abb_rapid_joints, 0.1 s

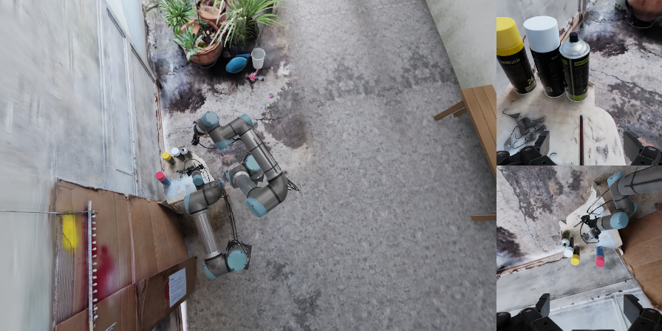R joints 45 -126 112 -95 -70 -42, 379 -363 866, 46 4 -89, -2 100 3, 87. L joints 29 -6 78 -198 -84 -188, 522 -302 152, 37 -47 -80, -78 -63 1, 88. Camera -24 74 2235, 4 -22 -97, -98 -18 0
T_ROB_R: MoveAbsJ [45.4,-125.6,111.5,-94.7,-69.6,-42.0], vmax, fine, tool0;
T_ROB_R: g_MoveTo 87.3;
T_ROB_L: MoveAbsJ [28.9,-6.2,77.8,-197.6,-84.2,-188.0], vmax, fine, tool0;
T_ROB_L: g_MoveTo 87.6;

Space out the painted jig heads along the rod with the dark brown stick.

T_ROB_R: g_MoveTo 87.4;
T_ROB_L: MoveAbsJ [28.9,-6.0,77.9,-197.6,-84.2,-188.0], vmax, fine, tool0;
